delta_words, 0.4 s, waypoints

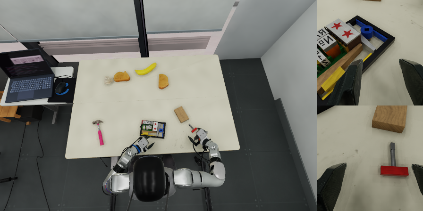R 236 1055 193, -51 58 64, 77 -2 64, 81. L -50 1045 143, 71 47 53, 60 0 -80, 44. Camera 1104, 0 94 35, 100 0 0

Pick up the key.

R right 38 down 3 near 5 tipaway 2 cw 7 tipleft 3 open 1 L right 0 tipaway 0 open 1
